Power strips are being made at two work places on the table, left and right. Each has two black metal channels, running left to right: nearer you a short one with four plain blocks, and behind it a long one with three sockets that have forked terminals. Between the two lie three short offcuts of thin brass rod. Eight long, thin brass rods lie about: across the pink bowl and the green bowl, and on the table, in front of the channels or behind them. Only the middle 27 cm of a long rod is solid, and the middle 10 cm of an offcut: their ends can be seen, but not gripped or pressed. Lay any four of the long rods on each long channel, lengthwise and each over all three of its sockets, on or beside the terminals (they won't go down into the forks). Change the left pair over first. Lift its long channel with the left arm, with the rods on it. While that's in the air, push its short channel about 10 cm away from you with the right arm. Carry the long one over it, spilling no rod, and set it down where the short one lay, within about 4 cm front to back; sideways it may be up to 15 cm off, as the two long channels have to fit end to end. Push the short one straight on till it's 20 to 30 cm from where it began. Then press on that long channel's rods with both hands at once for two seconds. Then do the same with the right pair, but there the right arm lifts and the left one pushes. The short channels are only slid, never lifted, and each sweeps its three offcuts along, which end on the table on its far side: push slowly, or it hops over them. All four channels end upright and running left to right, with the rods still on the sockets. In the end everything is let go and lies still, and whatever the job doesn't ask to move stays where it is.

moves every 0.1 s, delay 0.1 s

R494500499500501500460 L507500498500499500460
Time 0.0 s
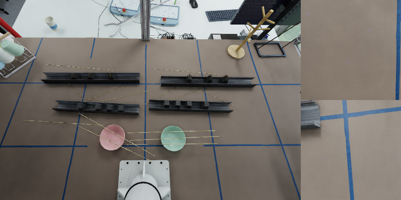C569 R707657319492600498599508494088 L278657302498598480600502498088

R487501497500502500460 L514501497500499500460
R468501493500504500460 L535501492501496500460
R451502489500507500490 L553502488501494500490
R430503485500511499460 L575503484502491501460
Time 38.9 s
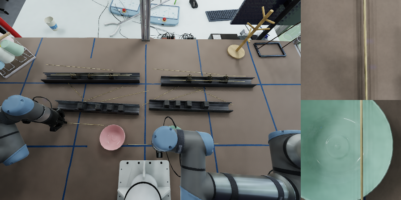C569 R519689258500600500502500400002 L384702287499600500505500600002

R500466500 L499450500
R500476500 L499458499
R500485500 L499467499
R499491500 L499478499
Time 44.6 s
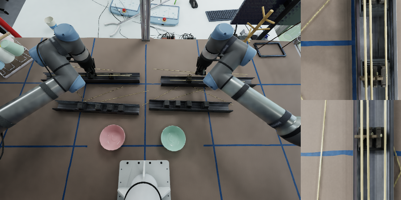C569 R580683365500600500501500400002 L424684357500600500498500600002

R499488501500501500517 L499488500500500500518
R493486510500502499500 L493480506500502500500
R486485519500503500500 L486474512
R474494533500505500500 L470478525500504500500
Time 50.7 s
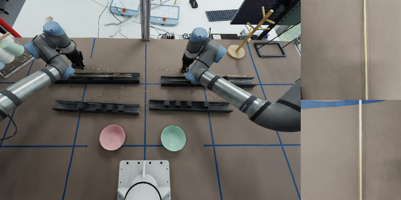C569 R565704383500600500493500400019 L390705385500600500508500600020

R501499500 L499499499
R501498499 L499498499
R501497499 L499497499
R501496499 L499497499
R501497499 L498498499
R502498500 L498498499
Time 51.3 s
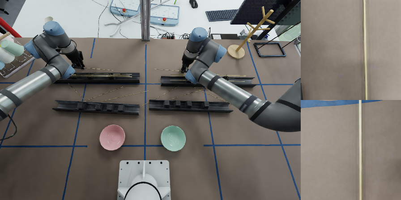C569 R564704383500600500493500400019 L390704385500600500508500600020

R502499500 L498499500
R502499500 L498499500
R502499500
R502499500
R502500501
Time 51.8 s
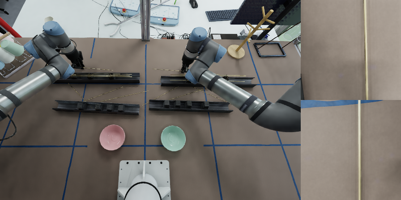C569 R564703383500600500493500400019 L390704385500600500508500600020

hold
hold
R500502500
R500502500
R499502500
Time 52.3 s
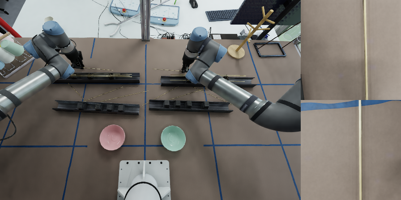C569 R565703383500600500493500400019 L390704385500600500508500600020

R499502500
R499502500
R498501500
R497501499
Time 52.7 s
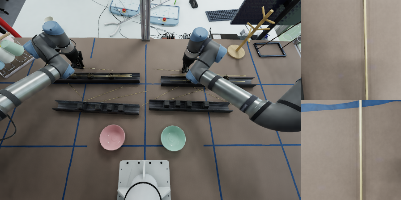C569 R566704383500600500492500400019 L390704385500600500508500600020

R497501499
R497501499
R498502499
R500500500
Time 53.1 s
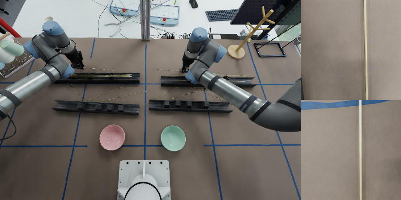C569 R565704383500600500493500400019 L390704385500600500508500600020

R500500500
hold
R501499500
hold
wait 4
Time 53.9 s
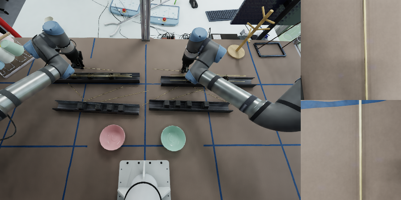C569 R565704383500600500493500400019 L390704385500600500508500600020

hold
R501500500
R501501500 L500501501
hold
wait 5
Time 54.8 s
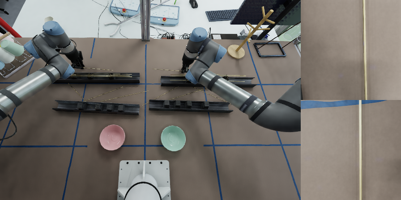C569 R565704383500600500493500400019 L390704386500600500508500600020

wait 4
R500500499500500500481 L500500500500500500481
R500500499500500500481 L500500500500500500481
R500500499500500500481 L500500500500500500481
hold
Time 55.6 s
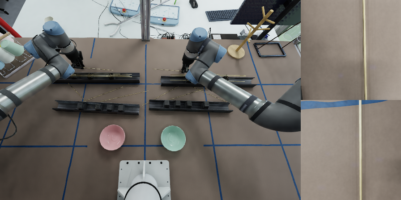C569 R565704383500600500493500400012 L390704386500600500508500600012

R499494499500500500495 L500494500
R499488500 L500488499
R499473500 L499473499
R500459500 L498459500
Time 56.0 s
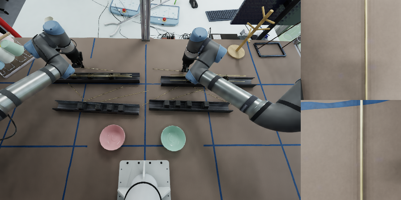C569 R565703383500600500492500400002 L391703385500600500508500600001

R500453501 L497452500
R500450500 L498450500
R500458500 L498458500
R500466500 L498466500
